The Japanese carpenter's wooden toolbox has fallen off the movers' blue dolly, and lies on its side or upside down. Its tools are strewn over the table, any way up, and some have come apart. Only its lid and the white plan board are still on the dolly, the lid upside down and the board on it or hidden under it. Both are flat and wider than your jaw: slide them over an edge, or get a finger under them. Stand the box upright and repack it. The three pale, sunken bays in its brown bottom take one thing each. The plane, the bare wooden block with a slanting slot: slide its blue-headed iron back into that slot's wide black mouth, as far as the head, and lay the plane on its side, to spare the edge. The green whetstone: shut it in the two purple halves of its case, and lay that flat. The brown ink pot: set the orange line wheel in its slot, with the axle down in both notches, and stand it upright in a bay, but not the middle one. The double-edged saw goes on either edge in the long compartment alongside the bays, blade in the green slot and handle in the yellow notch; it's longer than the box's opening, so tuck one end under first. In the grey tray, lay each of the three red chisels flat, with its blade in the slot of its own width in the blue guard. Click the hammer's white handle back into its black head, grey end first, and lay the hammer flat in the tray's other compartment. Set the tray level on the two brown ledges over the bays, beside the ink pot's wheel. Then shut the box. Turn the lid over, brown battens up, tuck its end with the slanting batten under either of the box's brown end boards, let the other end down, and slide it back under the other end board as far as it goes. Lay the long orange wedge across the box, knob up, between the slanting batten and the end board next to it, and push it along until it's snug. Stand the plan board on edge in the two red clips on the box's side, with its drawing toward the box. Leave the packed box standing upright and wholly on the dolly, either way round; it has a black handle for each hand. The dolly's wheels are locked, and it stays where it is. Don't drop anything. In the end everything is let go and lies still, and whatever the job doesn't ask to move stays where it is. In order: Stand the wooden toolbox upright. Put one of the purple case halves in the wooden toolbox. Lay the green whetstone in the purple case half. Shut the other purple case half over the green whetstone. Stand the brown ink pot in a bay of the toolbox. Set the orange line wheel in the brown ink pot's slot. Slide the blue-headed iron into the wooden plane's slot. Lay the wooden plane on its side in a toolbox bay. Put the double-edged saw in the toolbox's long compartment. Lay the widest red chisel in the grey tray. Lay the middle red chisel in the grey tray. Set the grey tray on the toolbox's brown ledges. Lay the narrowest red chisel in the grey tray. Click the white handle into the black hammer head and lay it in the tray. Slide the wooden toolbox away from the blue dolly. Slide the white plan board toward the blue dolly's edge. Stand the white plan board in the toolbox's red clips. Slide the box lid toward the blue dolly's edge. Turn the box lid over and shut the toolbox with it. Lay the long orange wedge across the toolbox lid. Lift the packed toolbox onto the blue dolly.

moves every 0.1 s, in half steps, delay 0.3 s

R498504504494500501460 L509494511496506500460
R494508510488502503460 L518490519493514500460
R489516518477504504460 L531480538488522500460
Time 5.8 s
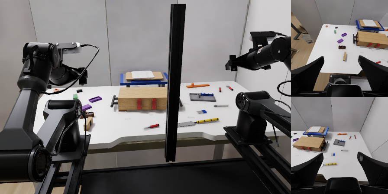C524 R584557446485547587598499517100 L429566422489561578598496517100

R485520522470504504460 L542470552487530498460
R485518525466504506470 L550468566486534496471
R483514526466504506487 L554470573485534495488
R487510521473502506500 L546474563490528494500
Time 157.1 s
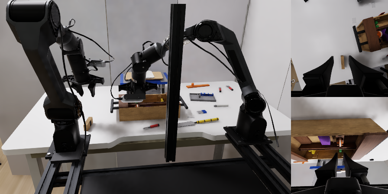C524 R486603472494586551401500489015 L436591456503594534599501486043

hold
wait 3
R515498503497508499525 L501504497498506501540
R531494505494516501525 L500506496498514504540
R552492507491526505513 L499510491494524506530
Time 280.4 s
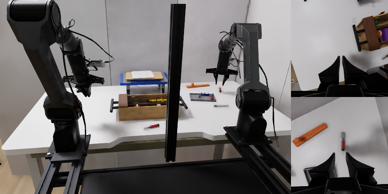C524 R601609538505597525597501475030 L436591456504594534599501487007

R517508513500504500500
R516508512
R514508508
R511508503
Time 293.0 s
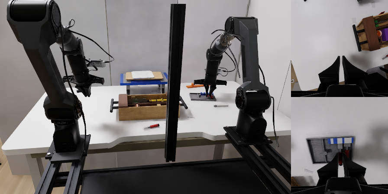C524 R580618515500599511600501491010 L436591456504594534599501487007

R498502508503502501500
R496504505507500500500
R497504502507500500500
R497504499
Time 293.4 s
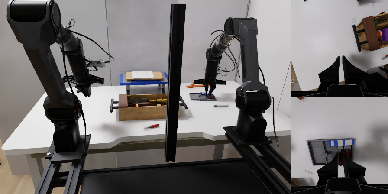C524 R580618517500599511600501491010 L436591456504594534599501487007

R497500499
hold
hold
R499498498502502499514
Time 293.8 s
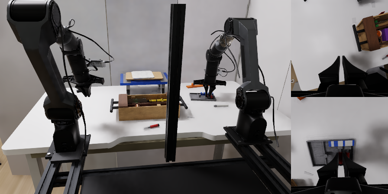C524 R580619517500599513600501491010 L436591456504594534599501487007

hold
R500498500502500499496
R499498503502498499490
hold
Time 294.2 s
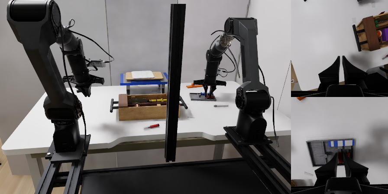C524 R580619517500599513599501490019 L436591456504594534599501487007

hold
hold
hold
hold
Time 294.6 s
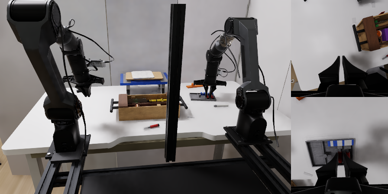C524 R580619517501599514600501490013 L436591456504594534599501487007

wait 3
R500494500
R500490500
R500484500
R499482498
R500476496
R501470497
R501456497
R499446498
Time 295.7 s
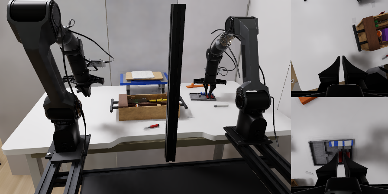C524 R580617517501599515600501490013 L436591456504594534599501487007

R499460498
R498480497
R498494497
R498498497
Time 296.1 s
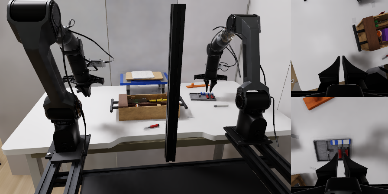C524 R580610517501599515600500490013 L436591456504594534599501487007

R498498497
R496498498
hold
R496498500498508504517
R494500501498514504517
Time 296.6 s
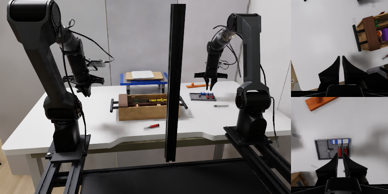C524 R580609517501599515600500490013 L436591456504594534599501487007

R488502500496526505508
R484504500494534506500
R478506499491542505500
R477508500490546506500
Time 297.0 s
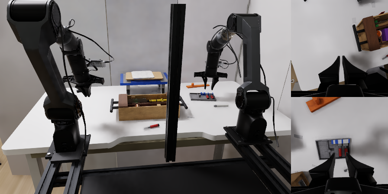C524 R580608517501599515599501487029 L436591456504594534599501487007

R476510498490548506500
R477510497490550506500
R477510497488550507500
R479510496490546506500
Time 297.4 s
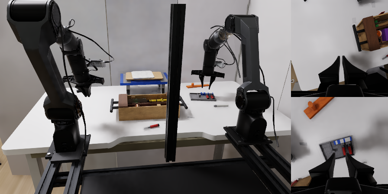C524 R576607518501599512594503467030 L436591456504594534599501487007

R484510496491534505500
R485510495491532505500
R485510497491534505500
R486510496493530504500
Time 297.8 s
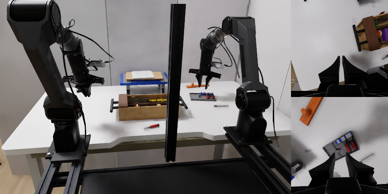C524 R573607518501600507583503444030 L436591456504594534599501487007

R486510496493528504500
R486510496493528504500
R491510496492522502500
R495510496494514501500
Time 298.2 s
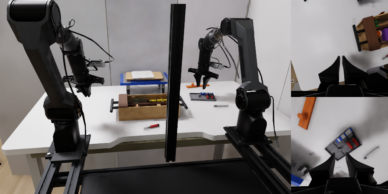C524 R571607518500600505573503432030 L436591456504594534599501487007

R497510495496506500500
R500510496
R498510497
R500510496
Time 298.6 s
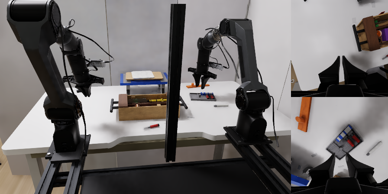C524 R569607518500600503566503425030 L436591456504594534599501487007

R500510496
R499506498
R499504498
hold
hold
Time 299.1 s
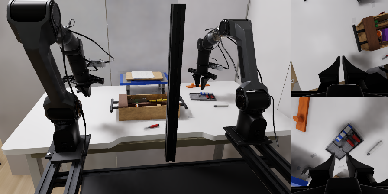C524 R569608518500600502565502424030 L436591456504594534599501487007

hold
R502518499
R504532500
R504540500
R504532500
R505528501
R504524502
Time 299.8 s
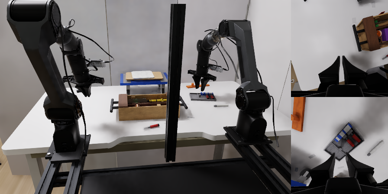C524 R569610517500600501565501424030 L436591456504594534599501487007

R503524501
R504524500
R504524500
R504524500
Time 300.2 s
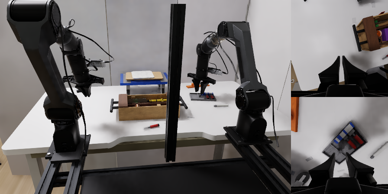C524 R569614517500600501565501424030 L436591456504594534599501487007

R504520500
R504514500
R504510500
R504506500
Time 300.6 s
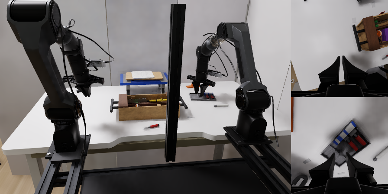C524 R569617517500600501565501424030 L436591456504594534599501487007

R504506500
R504506500
R504506500
R504504500
R504502500
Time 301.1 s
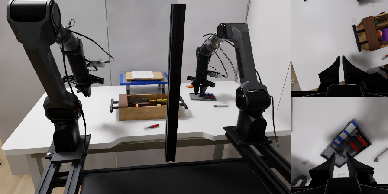C524 R569618517500600501565501424030 L436591456504594534599501487007

hold
hold
hold
hold
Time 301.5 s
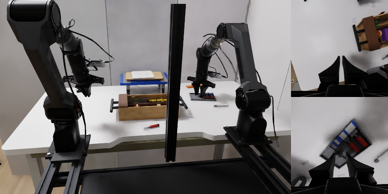C524 R569619517500600501565501424030 L436591456504594534599501487007

R500500500500502500470
R500500500500502500470
R500500500500502500485
R500500500500500500490
R500500500500500500490
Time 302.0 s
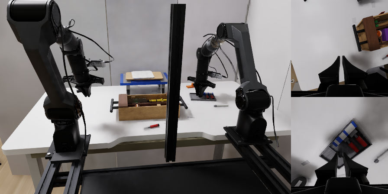C524 R569619517499600501565501424013 L436591456504594534599501487007

R500500500500500500490
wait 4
R497478499
R495456499499498498490
R487444494499486498490
R481436490502476499490
R472442488504462500490
R466452485506452499490
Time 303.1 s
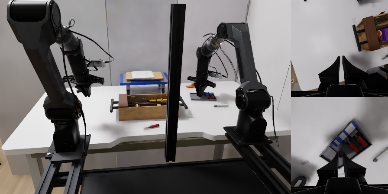C524 R570617517500600500565500424010 L436591456504594534599501487007

R465462479503446498490
R466466473502446496490
R466466473502446496490
R468466472502446496490
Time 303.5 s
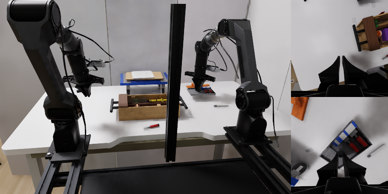C524 R566610515499600502578502438010 L436591456504594534599501487007

R469466474502446496490
R469466474502446496490
R470466476502444496490
R469466474504444495490
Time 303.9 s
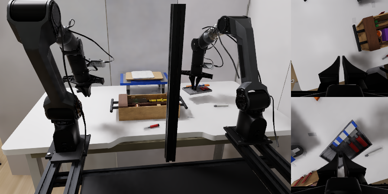C524 R560606511498600503593503462010 L436591456504594534599501487007

R471466473504444495490
R471466473504446495490
R472466475503446498490
R470466476503446498490
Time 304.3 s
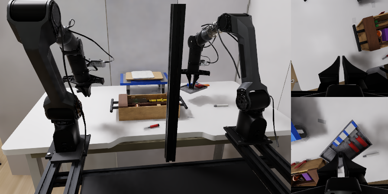C524 R554602508498600503600503491010 L436591456504594534599501487007

R470466476503446498490
R468466472503446498490
R477474481503462498490
R477474481503462498490
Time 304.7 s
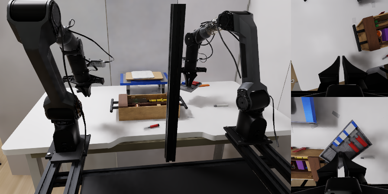C524 R549598504497600504598502520011 L436591456504594534599501487007

R474472478503458498490
R476472479503460498490
R480476482502468499490
R485478486502474499490
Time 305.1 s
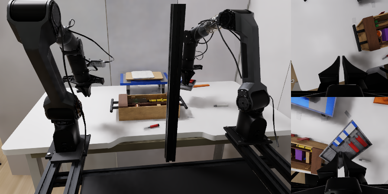C524 R545595501496600504591502541011 L436591456504594534599501487007

R486480487502476499490
R484478488503476498490
R488480491503482501490
R493482495503490501490
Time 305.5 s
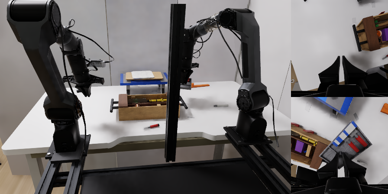C524 R542593499496600504583501556011 L436591456504594534599501487007

R497484499503494501490
R497484499
R497484499
R497486499
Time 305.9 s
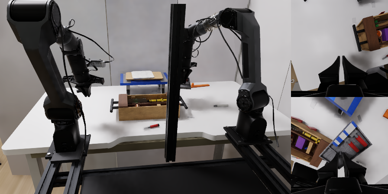C524 R540593497496600504578501562011 L436591456504594534599501487007

R496488500
R497490502
R497494502
R498496504
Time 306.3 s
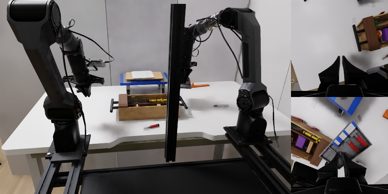C524 R540592497496600504578501563011 L436591456504594534599501487007

hold
hold
hold
hold
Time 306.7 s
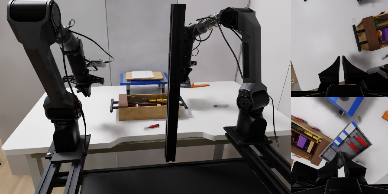C524 R540591497496600504577501564011 L436591456504594534599501487007

R491496492502484499490
R481492483502466499490
R474492478503454498490
R470496476504450495490
R470502476504450495490
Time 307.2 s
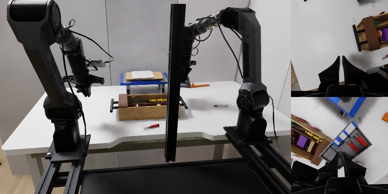C524 R539590497495600505574500567011 L436591456504594534599501487007

R472508475504450495490
R476510475504450495490
R476512475504450495490
R473512477505450497490
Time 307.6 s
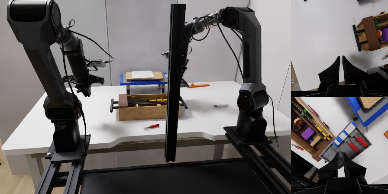C524 R533589493495600505553498585011 L436591456504594534599501487007

R471512478505450497490
R471512478505450497490
R471512478505450497490
R474514478505450497490
